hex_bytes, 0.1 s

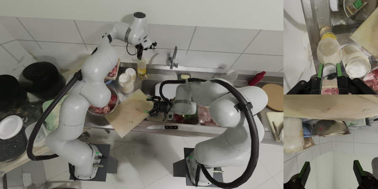R 15 1043 450, -95 26 18, -19 0 -98, 91. L -19 902 774, -1 100 0, -14 0 -99, 30. Camera 1473, -1 89 46, 100 1 0

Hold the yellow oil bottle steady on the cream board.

8008008008008008000008058547FE800800800FF4
